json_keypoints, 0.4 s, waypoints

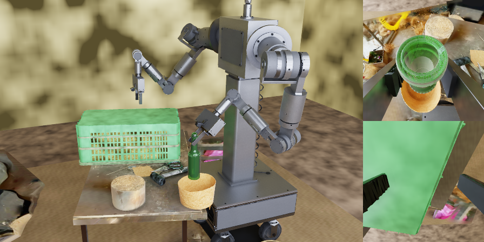R 420 -533 319, 2 0 -100, -1 -100 0, 96. L 344 257 327, 71 2 -71, 3 -100 0, 35. Camera 942 1736 1013, -32 -88 -34, -94 34 0
{"right": {"points": [417.6, -532.8, 439.2, 420.1, -475.2, 319.0, 419.1, -591.2, 319.4]}, "left": {"points": [259.6, 255.1, 412.1, 345.2, 229.7, 327.3, 343.5, 284.6, 327.0]}}

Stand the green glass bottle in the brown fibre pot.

{"left": {"points": [258.7, 254.1, 357.2, 343.8, 246.2, 272.4, 343.2, 266.2, 272.3]}}
